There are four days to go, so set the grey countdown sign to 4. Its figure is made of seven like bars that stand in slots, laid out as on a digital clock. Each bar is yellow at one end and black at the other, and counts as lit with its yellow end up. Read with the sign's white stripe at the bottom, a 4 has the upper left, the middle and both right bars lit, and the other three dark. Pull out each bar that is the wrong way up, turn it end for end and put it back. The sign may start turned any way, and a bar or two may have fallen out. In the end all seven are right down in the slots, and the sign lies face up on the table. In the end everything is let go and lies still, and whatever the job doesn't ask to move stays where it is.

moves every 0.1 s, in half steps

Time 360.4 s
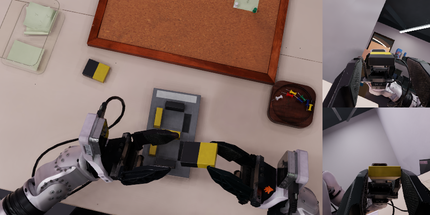C576 R516648271422450536518538591035e550675209 L504649273584447506481459411052e429681241

R500542516500490459490 L445524526498492515510
R496552517498490457490 L448528548493486529510
R494552516497488455490 L458532564489482540505
R494552516497488455490 L466534572487482540500
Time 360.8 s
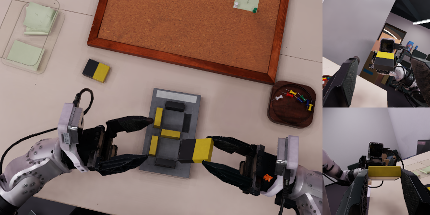C576 R515655274408474529520531593035e554670215 L494655280591462514494453412061e420675241

R494552516497488455490 L473534577488482542500
R494554516497490455490 L476538580486480543500
R496552516499490455490 L478538578486480543500
R495552514501490454490 L478540578486480543500
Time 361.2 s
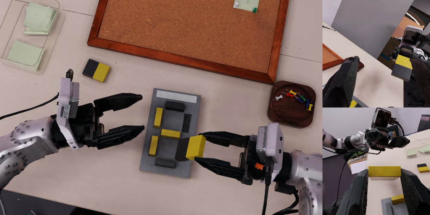C576 R513663276402496522520527594035e556666220 L492661290596484523512448415061e416670245

R496550516502488456490 L478538578488480544500
R495550514500488457490 L476538578486478545500
R498550515499490455490 L477538574486480545500
R499552513499490455490 L478540571484480545500
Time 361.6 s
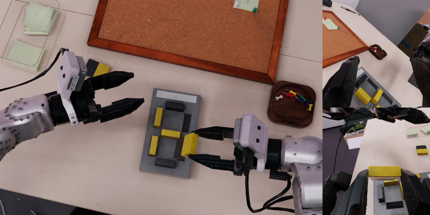C576 R510671278404525513518519597035e556662227 L489667303593514533536449422061e417663254

R499552513499490455490 L478538569486478545500
R501548512500490457490e502470526 L476536563486480543500
R502534510499494469490e504474517 L478526546491484529500
R504530507500496473490 L479522540492486527500
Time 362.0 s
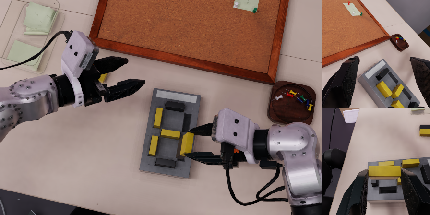C576 R510679279411546506515515598035e556658231 L488673311585536539552453429061e420658261

R501528506501496477490 L482514537494486524500
R504524507503496477490 L486508536494486524500
R504518507501498479490 L487508530494488518500
R504514507501500487490 L486506528494488518500
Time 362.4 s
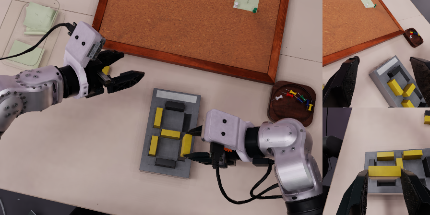C576 R510683280418557504513513598035e556657233 L486676315577548541562458434061e423655264

R503512505 L488504528496490517500
R503510505 L490502527496490517500
R504510507 L488502526496488517500
R504510507e502492501 L489500523496488516500
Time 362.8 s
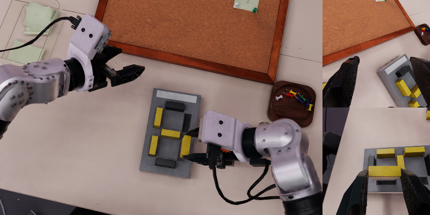C576 R509685279419558503513513598035e556658233 L486678318571557542568463437061e426653267

R506506507e504490501 L490496519498492509500
R503498505 L491494515501494504500
R502494508 L493490512
R504492509 L495486512
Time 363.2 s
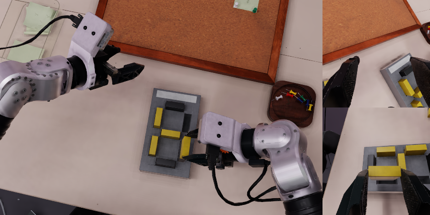C576 R509687279419558503513513598035e556657233 L485679319567561543571465439061e427653268

R506492509 L494486510
R504492507 L496486509
R503492505 L496486509
R503494505 L496488507
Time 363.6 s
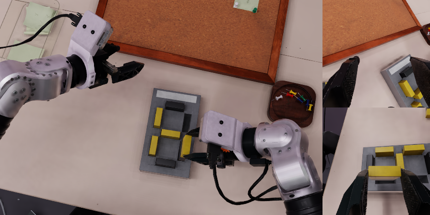C576 R510686280419558504514513598035e556656233 L485678320567560544571465439061e427653268

R503496503 L497494505
L497498503
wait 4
R500508500
R500516500499500502490
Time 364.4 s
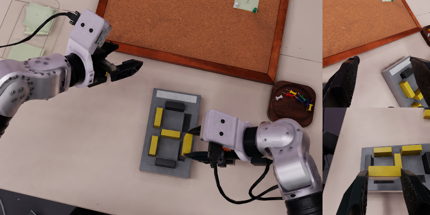C576 R510686280418558505514512598035e556657233 L485677320566560545572465440061e427652268

R500516502
R498520499
R497520497
R495524495
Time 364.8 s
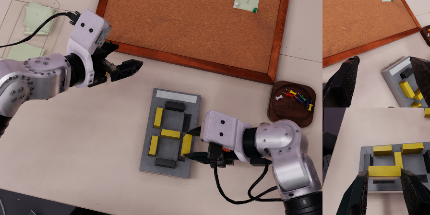C576 R510688280418557505514513598035e555658233 L485677320566560545572465440061e427652268

R497524497
R497520497
R498514499
R498510499
